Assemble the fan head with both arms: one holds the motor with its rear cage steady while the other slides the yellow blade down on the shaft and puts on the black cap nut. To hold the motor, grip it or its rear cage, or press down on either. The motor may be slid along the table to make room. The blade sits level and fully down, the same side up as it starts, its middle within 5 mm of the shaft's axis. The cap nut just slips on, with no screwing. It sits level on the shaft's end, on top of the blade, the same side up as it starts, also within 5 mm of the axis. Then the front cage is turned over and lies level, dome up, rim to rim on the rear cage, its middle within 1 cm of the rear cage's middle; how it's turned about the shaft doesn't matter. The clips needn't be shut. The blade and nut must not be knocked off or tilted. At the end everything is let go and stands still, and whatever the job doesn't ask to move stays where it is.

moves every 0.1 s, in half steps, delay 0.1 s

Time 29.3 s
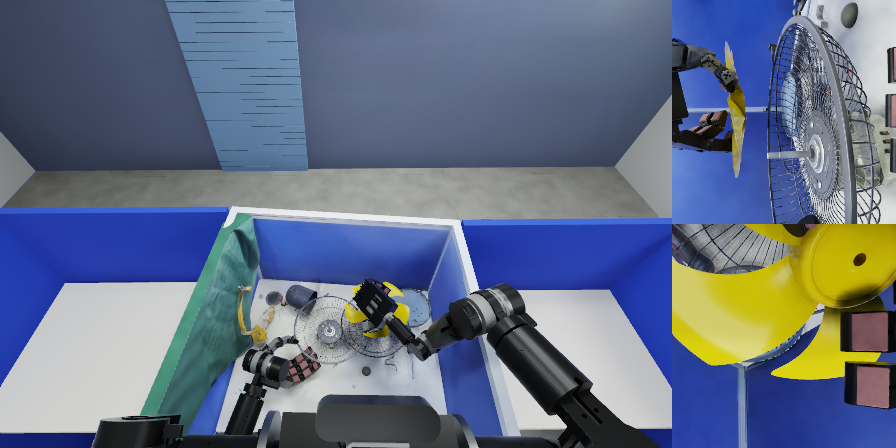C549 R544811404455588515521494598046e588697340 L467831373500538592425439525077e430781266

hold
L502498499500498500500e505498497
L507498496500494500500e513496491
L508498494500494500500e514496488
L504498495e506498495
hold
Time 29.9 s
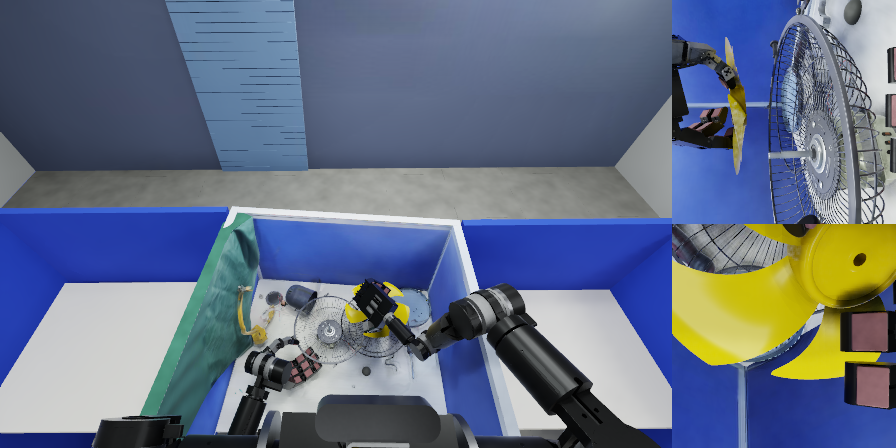C549 R544811404455588515521494598046e588697340 L468831372497538592424439523077e432781264

hold
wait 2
L500500500500500500482
L500500500500500500482
hold
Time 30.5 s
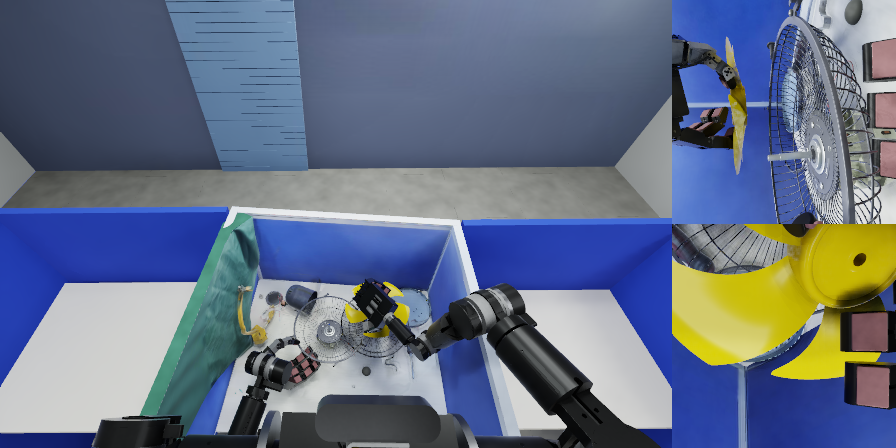C549 R544811404455588515521494598046e588697340 L468831372497538592424439523059e432780264

hold
hold
hold
hold
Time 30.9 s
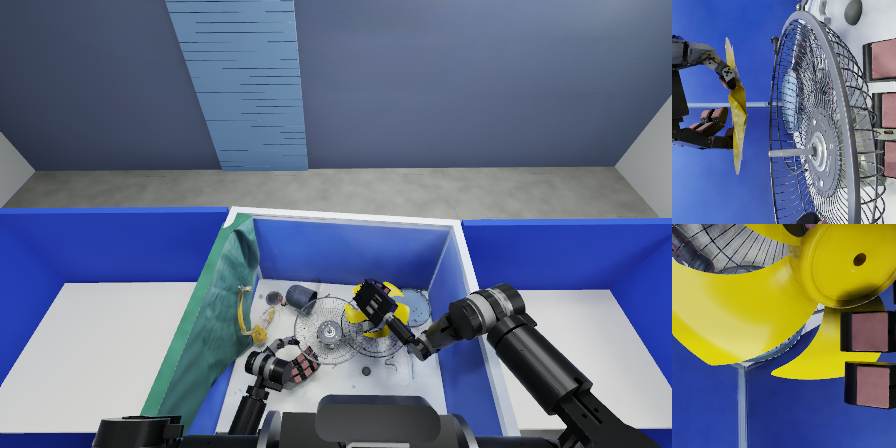C549 R544811404455588515521494598046e587698340 L468831372497538592424439523059e432780264

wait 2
R485500501500494504500e500504500
R445500502504480507500e492514493
R402500497506462508500e479526486
R369502482507448510500e472534481
R360504465507442505500e470540477
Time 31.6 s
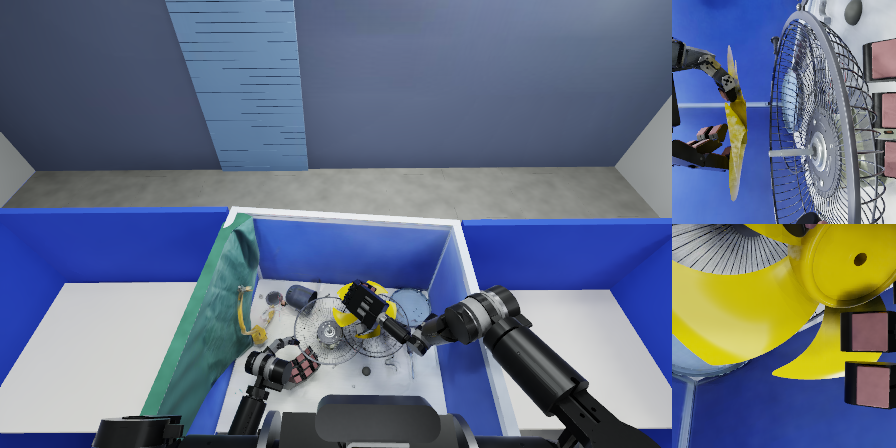C549 R524811402445584504495492600046e584702337 L468831372497538592424439523059e432780264

R367508448505442502500e471538475
R387508444505448497500e474534475
R417508449504458495500e478524480
R452504469503474496500e486516487
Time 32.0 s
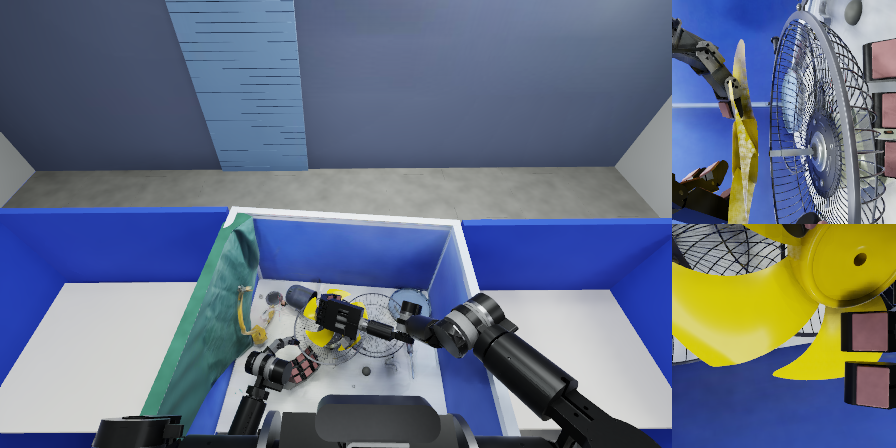C549 R499813390448584485457489590046e579709333 L468831372497538592424439523059e432780264

R484502490501492497500e495504496
hold
hold
hold
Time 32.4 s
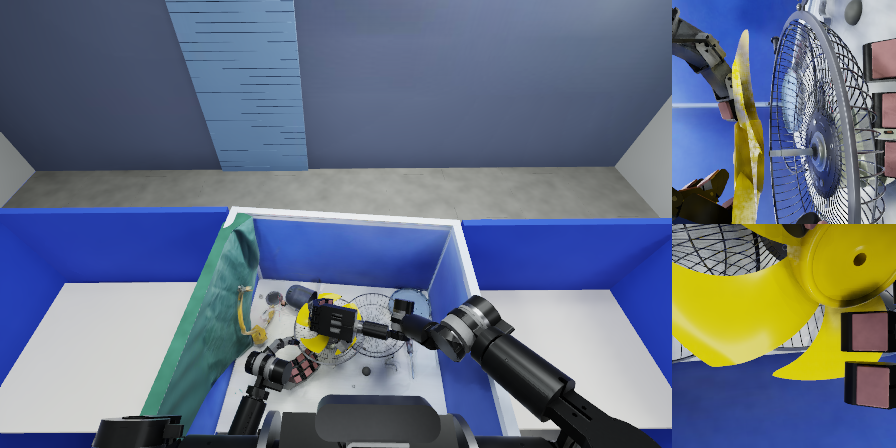C549 R497813389450585483453490588046e577711332 L468831372497538592424439523059e432780264

hold
R501504497e500504500
R501514497499504498500e499510498
R499516498e498510496
R498508496e499506498
hold
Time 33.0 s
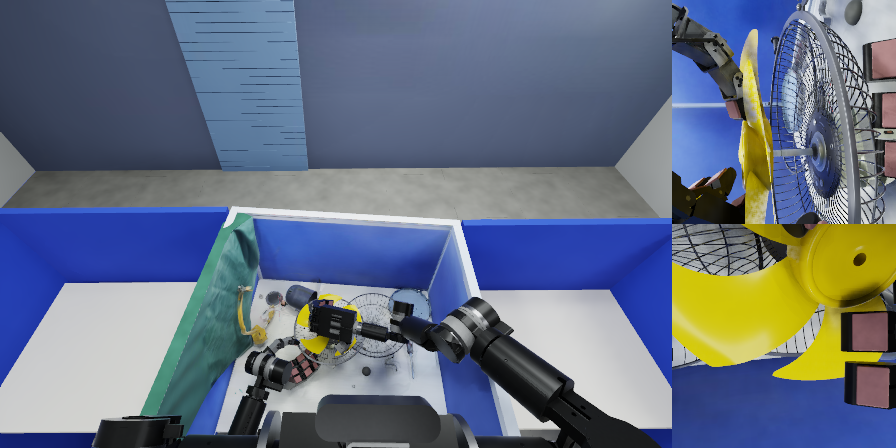C549 R497816389450585484455490589046e577712331 L468831372497538592424439523059e432780264

hold
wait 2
R500506500500504500500e499506498
R500520500497508499500e500516496
R499522498497508499500e500520496
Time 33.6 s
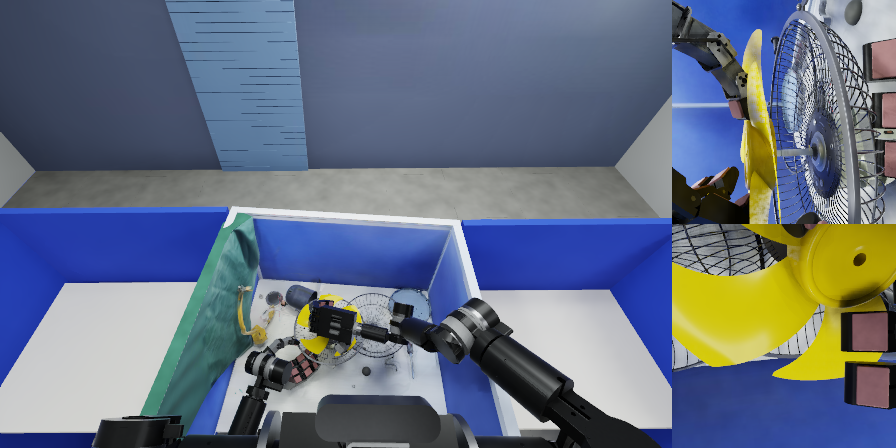C549 R497818389450585485458491590046e577713331 L468831372497538592424439523059e432780264

R499510498e501510497
hold
hold
hold
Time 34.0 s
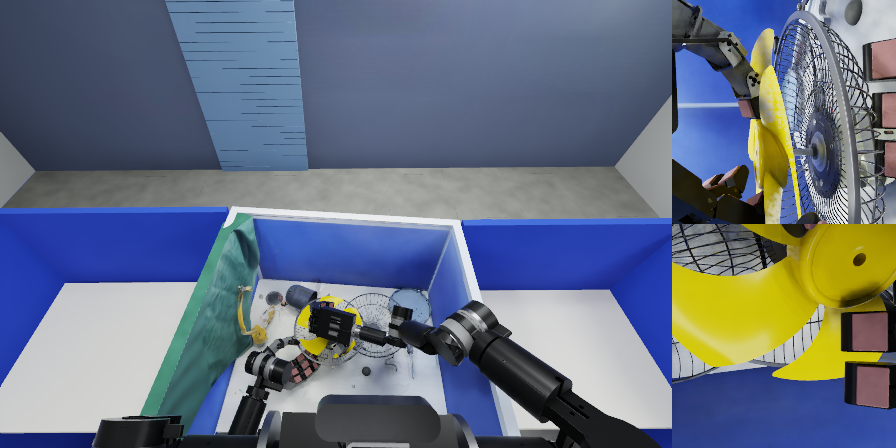C549 R497819388450585486459491591046e578717330 L468831372497538592424439523059e432780264

hold
R499514503e505518497
R499538503501502502500e512548494
R501542497e513552491
R502522495e507524496
R502504499
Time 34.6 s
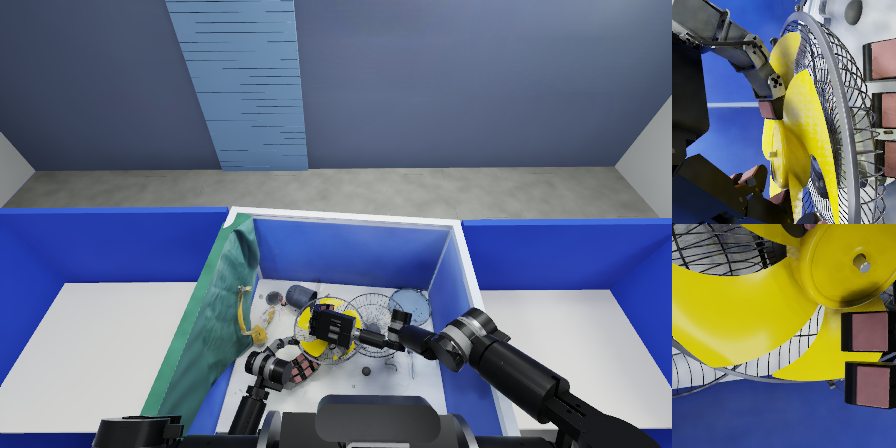C549 R497825389449585487460490591046e579723329 L468831372497538592424439523059e432780264

hold
hold
hold
R500500500500502500540
R500500500500502500540
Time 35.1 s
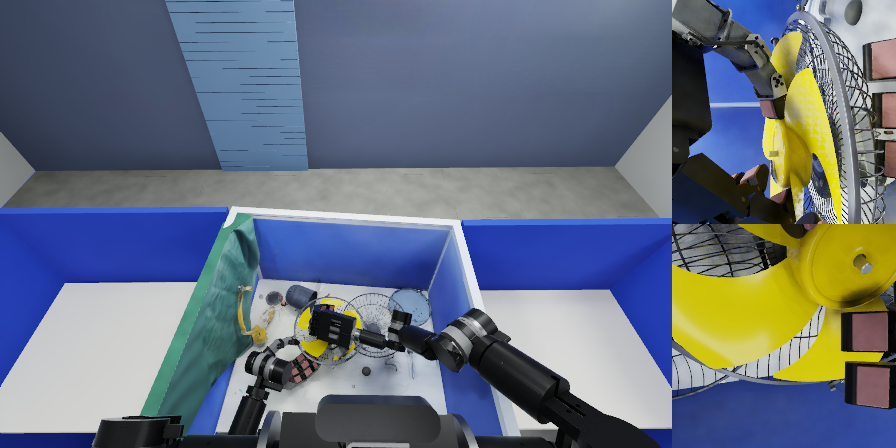C549 R497825389449585487460490591071e580723329 L468831372497538592424439523059e432780264

R500500500500500500519
R500500500500500500507
hold
hold
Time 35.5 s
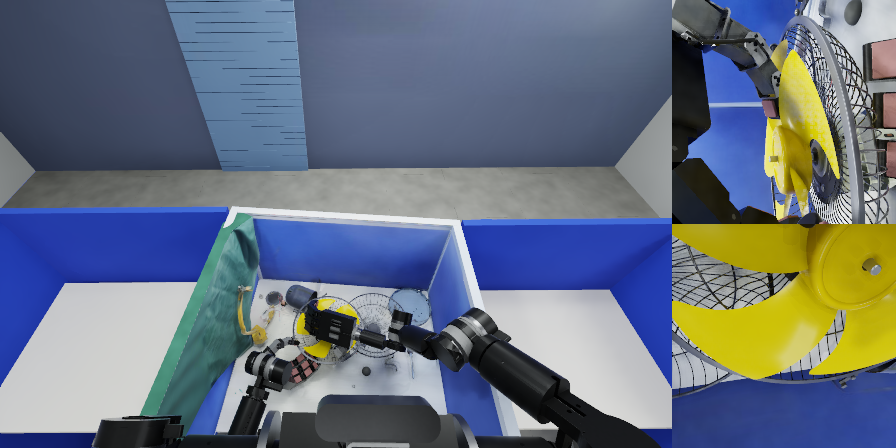C549 R497825389449585487460490591091e580722330 L468831372497538592424439523058e432780264

hold
hold
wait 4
R495478498497496504500e497478506
R483436489492490506500e490440514
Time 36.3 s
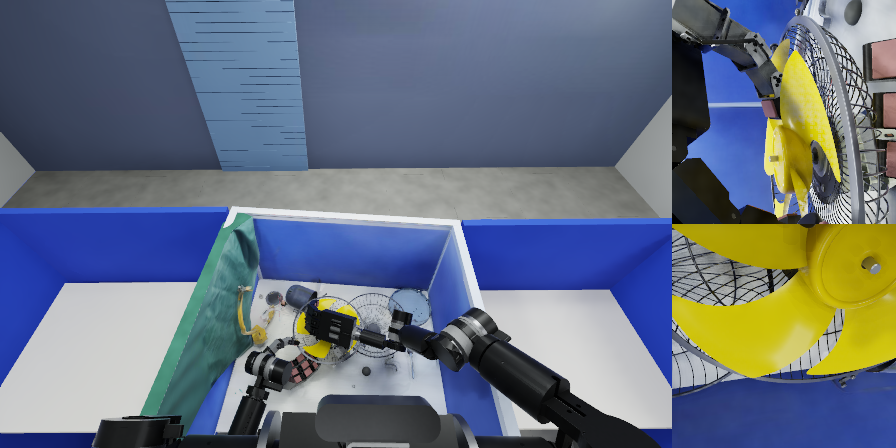C549 R497823388448584485459491591091e579720330 L468831372497538592424439523058e432780264

R482430487492490506500e490430514
R491464496497496504500e494468505
R500494500
hold
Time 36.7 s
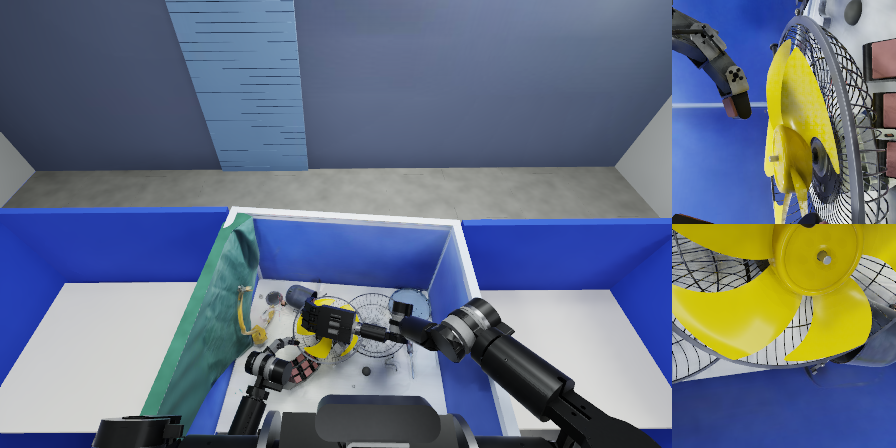C549 R495814386446582480455493589091e578711332 L468831372497538592424439523058e432780264

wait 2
R506498508501504497500e501494502
R524494528503512492500e500478504
R546488548505522484500e497458508
R566484558507528474500e498438510
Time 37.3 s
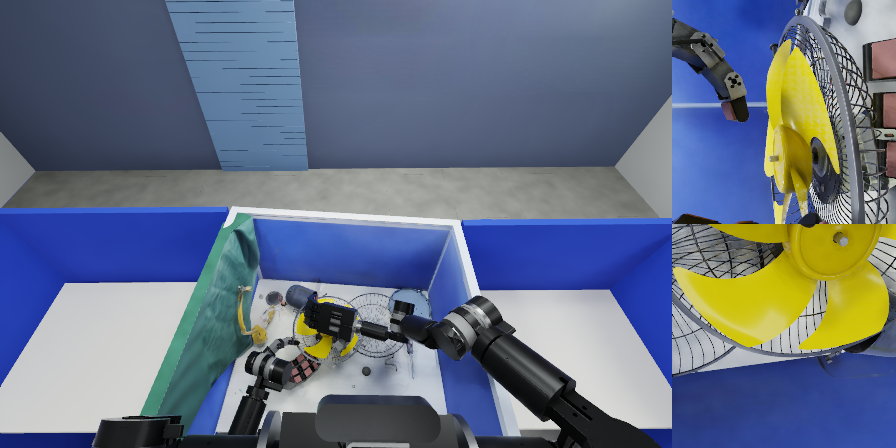C549 R501813393451586487464493593091e578706333 L468831372497538592424439523058e432780264

R584478549503530467500e497422508
R596470524499530460500e497406504
R601464490494526454500e497396499
R597460452487518453500e499392489
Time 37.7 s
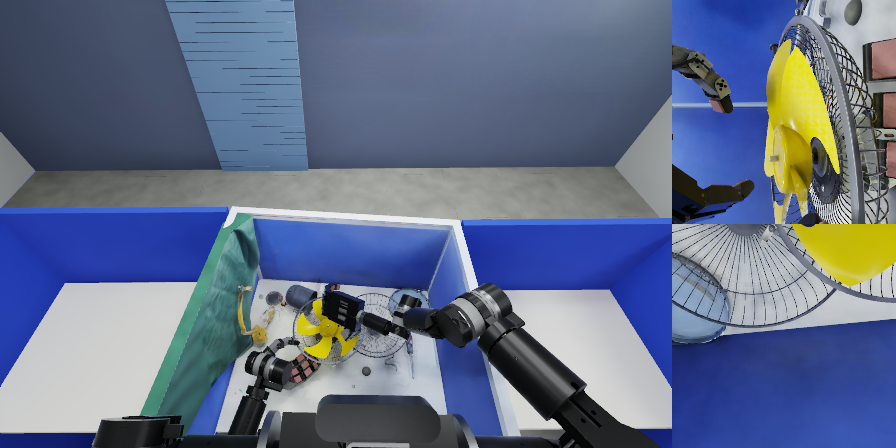C549 R522808398480598495484502599091e577687333 L468831372497538592424439523058e432780264

R588456414481508451500e499392480
R575450384475498452500e500394473
R562448364472490456500e499400467
R552444358473484462500e499410464
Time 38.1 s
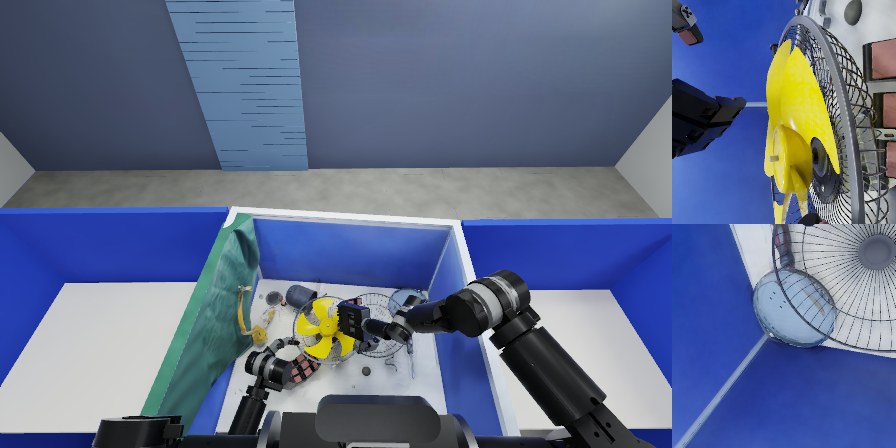C549 R541798373519596478488524596091e577665328 L468831372497538592424439523058e432780264

R542448361473482469500e501422463
R533452381475480474500e500438466
R523462409482482482500e502456474
R513478451491490491500e501476484
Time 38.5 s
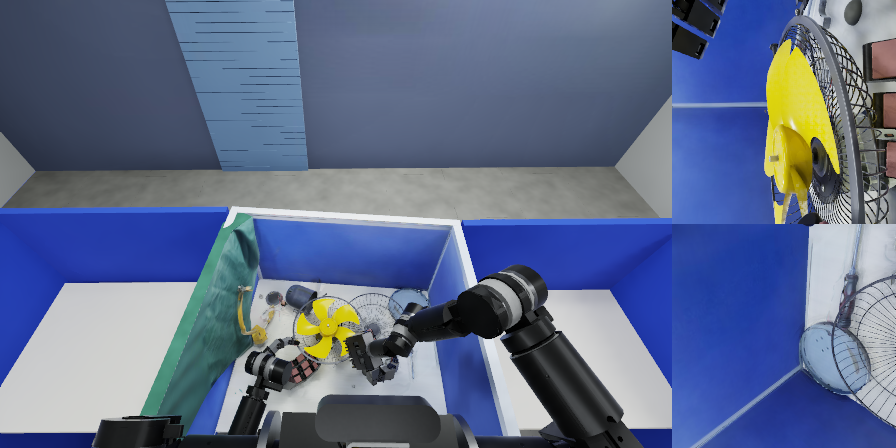C549 R549788347541584466481544588091e577652322 L468831372497538592424439523058e432780264

R504494482e497492490
hold
hold
hold
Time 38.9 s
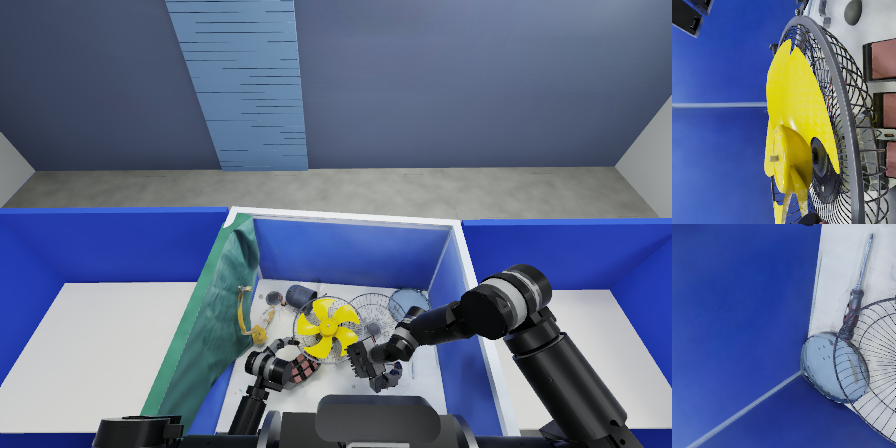C549 R549788344542583465481546587091e578649321 L468831372497538592424439523058e432780264

hold
R500500500500500500527
R500500500500500500527
R500500500500500500508
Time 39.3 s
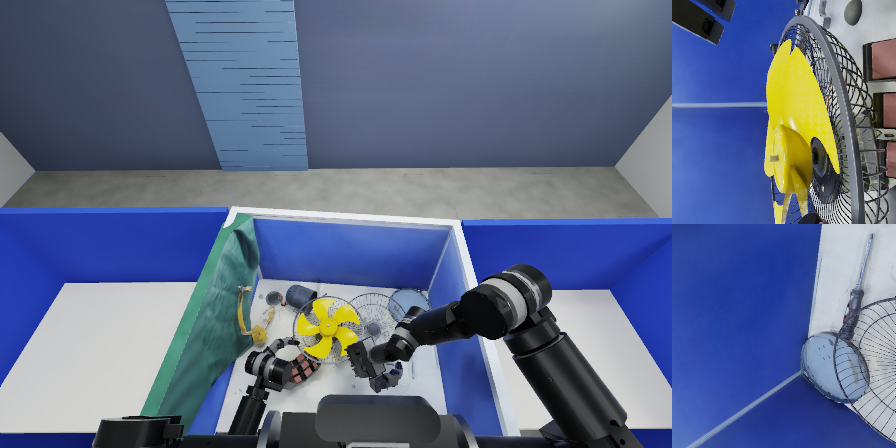C549 R549788345542583465481546587117e578649321 L468831372497538592424439523058e432780264

hold
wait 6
R500500500499494498500e498502501
R496504500498480492500e504512512
R488510502495462487500e508526523
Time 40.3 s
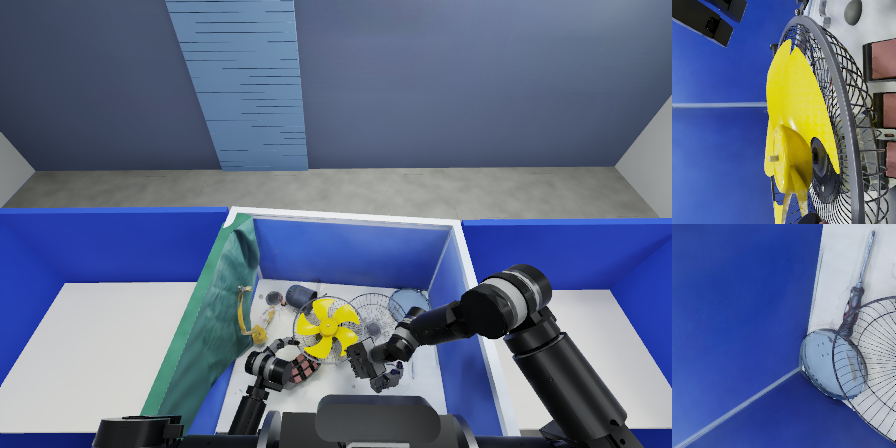C549 R549788344547582467477547585117e579651323 L468831372497538592424439523058e432780264

R480514513494446485500e517536536
R478518523494440485500e520546543
R477520534495434482500e524554546
R478522545499432480500e524562546
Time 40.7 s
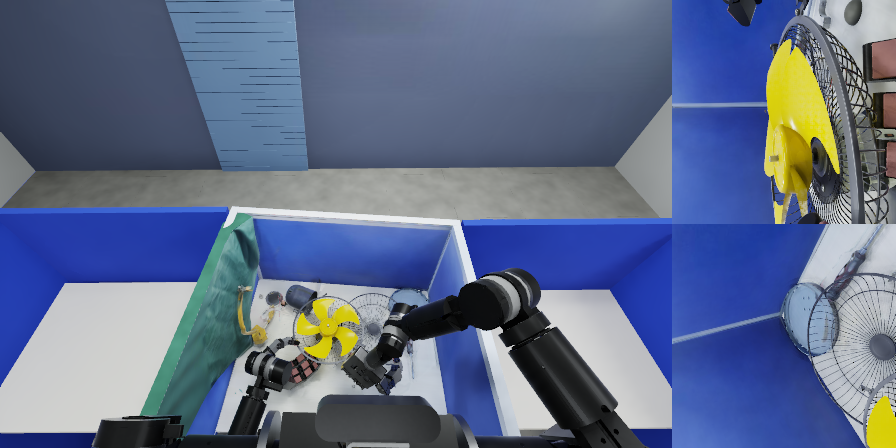C549 R545791350569573494447555564117e582661331 L468831372497538592424439523058e432780264

R482522552501434481500e528566544
R488524556501440481500e527566540
R496526556501450481500e524564533
R503526548501460484500e519556524
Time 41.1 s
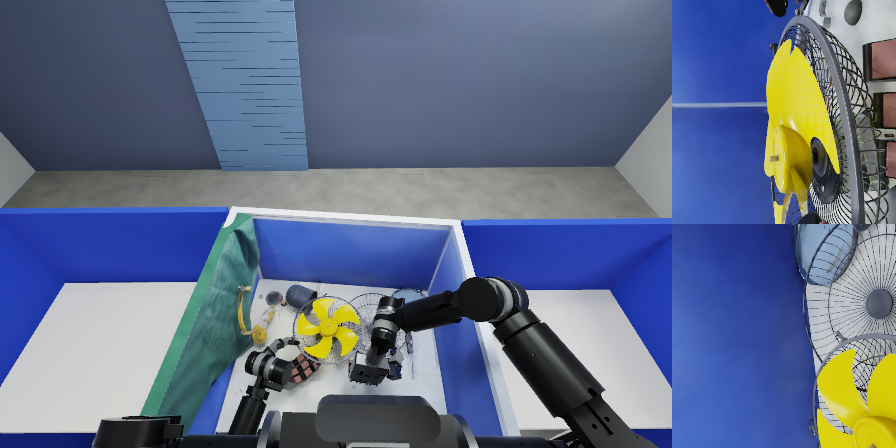C549 R542796363573561531432564535117e587673339 L468831372497538592424439523058e432780264

R505520536501472488500e515542517
R507512521501486493500e509526509
R503506505e502510504
R500502500
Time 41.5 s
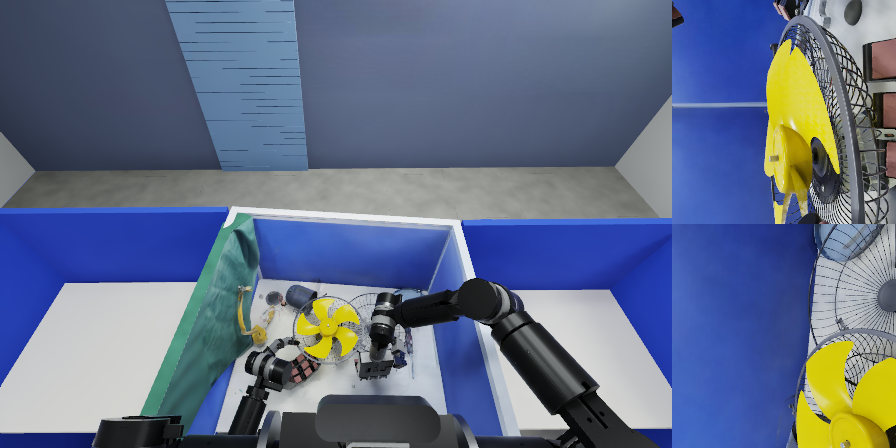C549 R543799368572556541432569525117e589681342 L468831372497538592424439523058e432780264

hold
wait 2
R500536509e493528499
R500600525e478580498
R499610523e477590494
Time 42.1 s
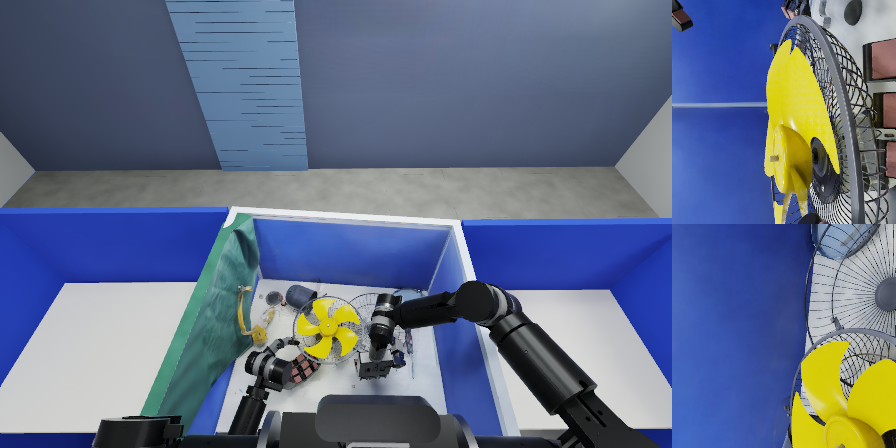C549 R543809371571556542431568525117e588686342 L468831372497538592424439523058e432780264

R501552506e488544495
R502510499
R500500500
hold
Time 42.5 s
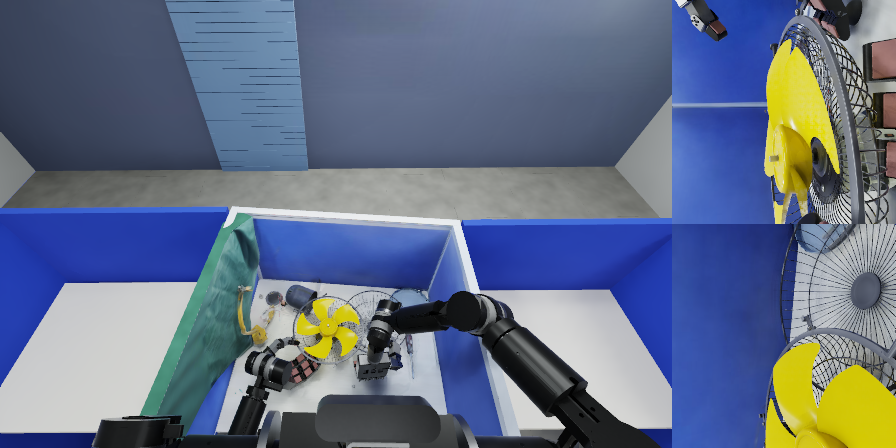C549 R543816372572556541432569525117e586695341 L468831372497538592424439523058e432780264

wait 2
R500510504e497510499
R499526512e496526497
R499528512e495528496
R500514504e496514497
hold
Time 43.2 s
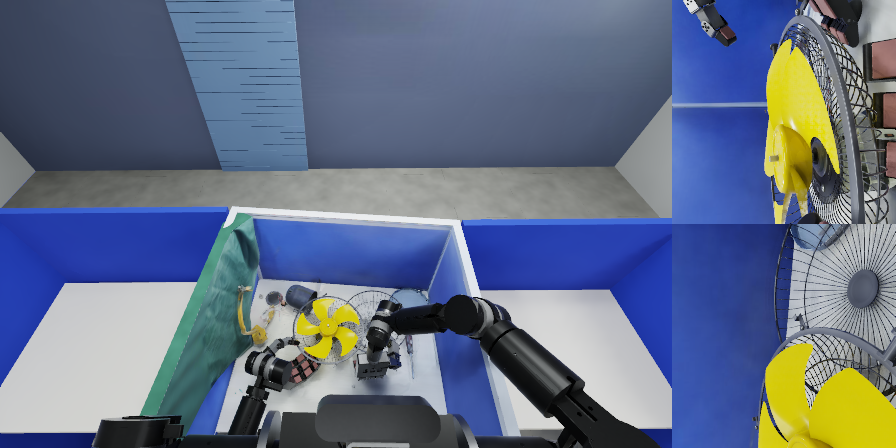C549 R543820374572556541432569525117e586698341 L468831372497538592424439523059e432780264

hold
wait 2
R500502491e497500499
R501502472e494496497
R503500449501500497500e488492495
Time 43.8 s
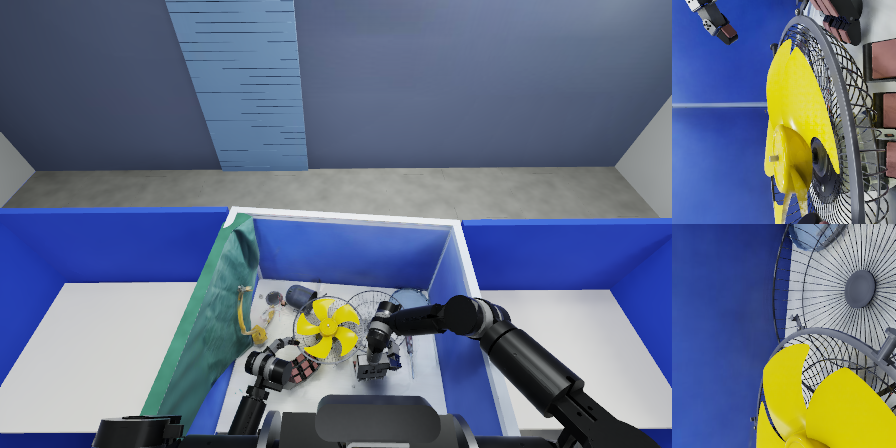C549 R543820371572556541432569526117e585697340 L468831372497538592424439523059e432780264

R502500431e485492492
R503500419e484488490
R505500419e484488490
R506498425e484490490
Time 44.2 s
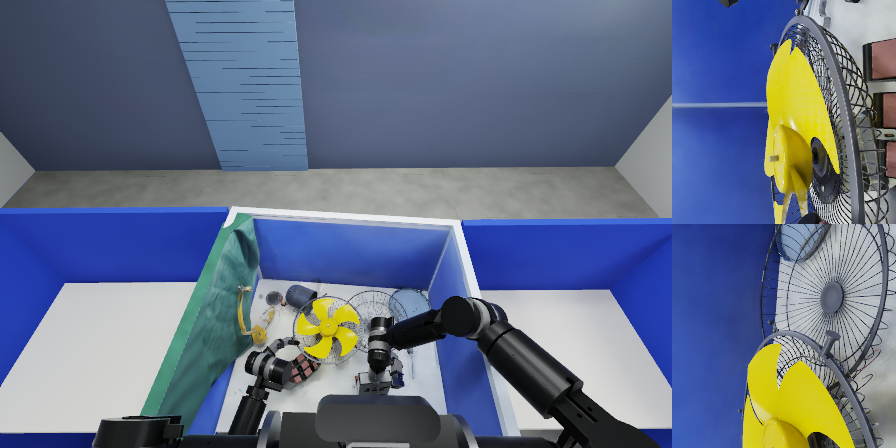C549 R544820355573555541433569527117e582695338 L468831372497538592424439523059e432780264

R505498441498498501500e487490493
R504498464e494492497
R502500487e499496498
hold
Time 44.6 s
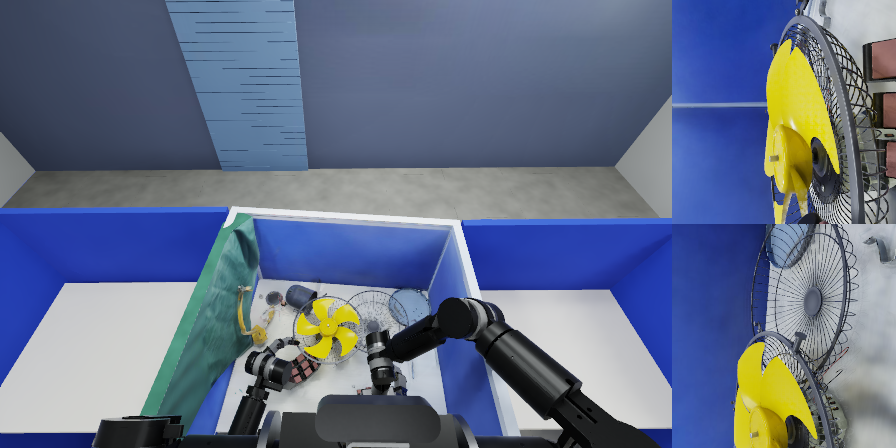C549 R545820346572556541432569525117e580694337 L468831372497538592424439523059e432780264

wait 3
R497498504502498504500e500494500
R489492510506498511500e500484500
R482486518508496516500e498474496
R476482519511494521500e495464494
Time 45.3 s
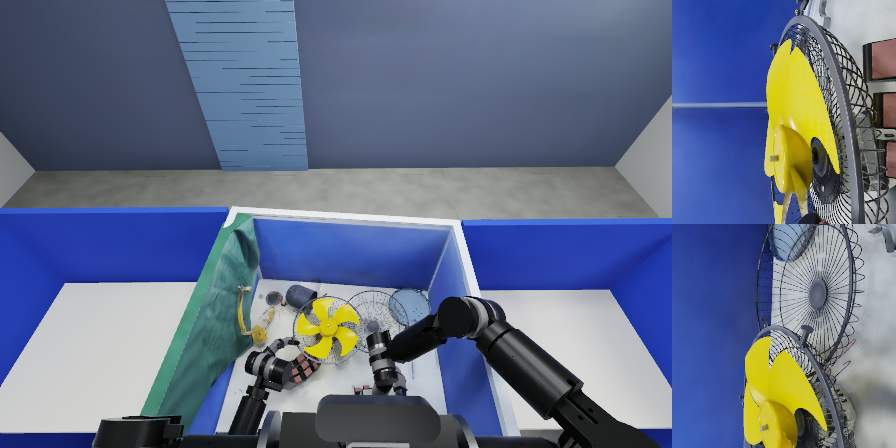C549 R543819348567560544427563526117e579690337 L468831372497538592424439523059e432780264

R474478511508492525500e494458492
R473478496500486527500e495450491
R481478481493486526500e496448488
R493480465489486522500e494448485
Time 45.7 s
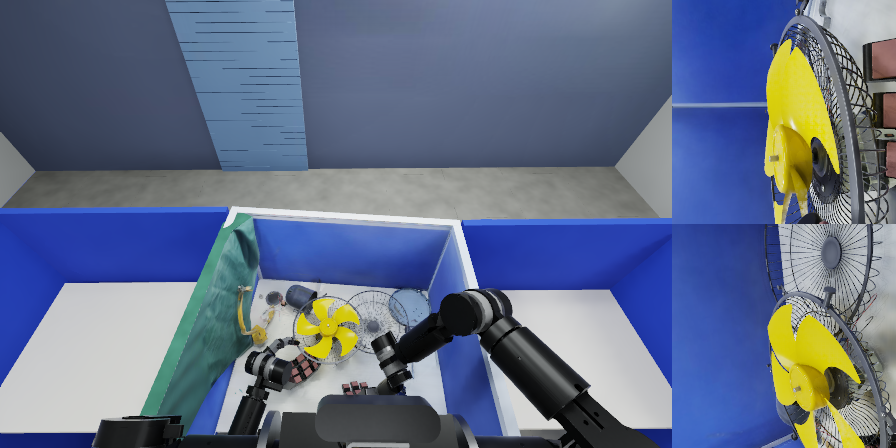C549 R537814347549572549413545521117e578681335 L468831372497538592424439523059e432780264

R506484452484486517500e493454483
R514486445479486511500e497458486
R525490449480490506500e497464486
R523492457486490503500e499474489
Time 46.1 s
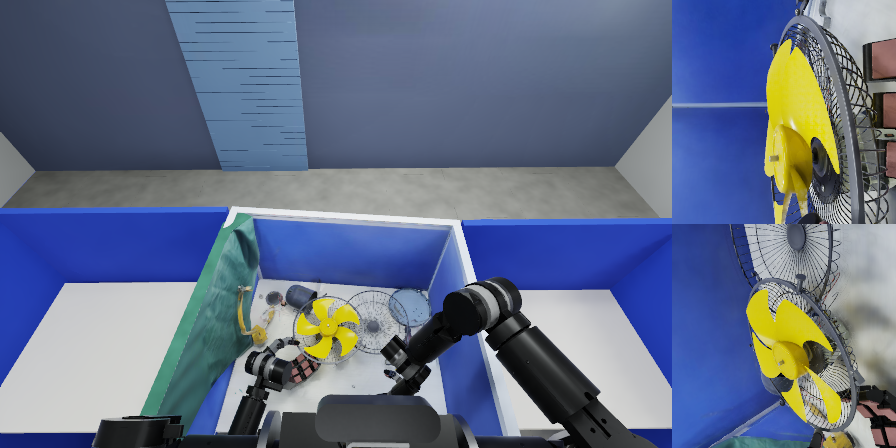C549 R539811335537583541408538506117e577672332 L468831372497538592424439523059e432780264

R518496475489496501500e499484494
R507498492e501492497
hold
hold
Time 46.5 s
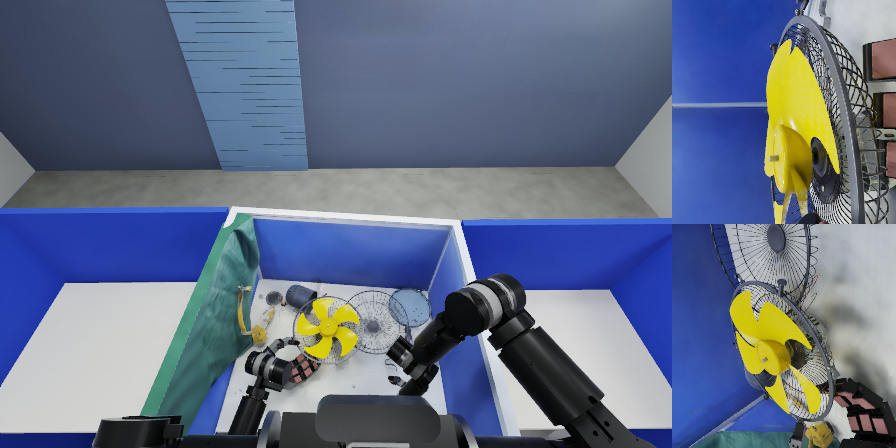C549 R542811331536585538407538503117e577669331 L468831372497538592424439523059e432780264

hold
hold
R500500500500500500460
R500500500500500500460
R500500500500500500471
